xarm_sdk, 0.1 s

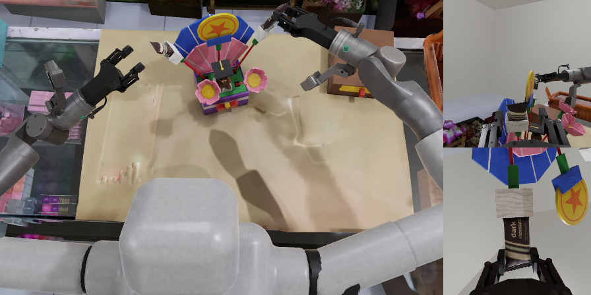R 563 -167 303, 60 79 -10, -70 58 40, 35. L 445 166 292, 56 -77 29, -83 -54 16, 52. Camera 2 -45 1040, 31 1 -95, 2 -100 -1
right.set_servo_cartesian([562.9, -167.2, 302.8, 103.4, 65.5, 155.0])
right.set_gripper_position(415)
left.set_servo_cartesian([445.1, 166.2, 292.1, 29.5, -70.4, 95.1])
left.set_gripper_position(607)

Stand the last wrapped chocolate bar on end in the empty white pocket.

right.set_servo_cartesian([561.9, -166.1, 297.0, 104.2, 65.3, 155.6])
right.set_gripper_position(254)
left.set_servo_cartesian([445.2, 166.3, 292.0, 29.2, -70.4, 95.5])
left.set_gripper_position(617)
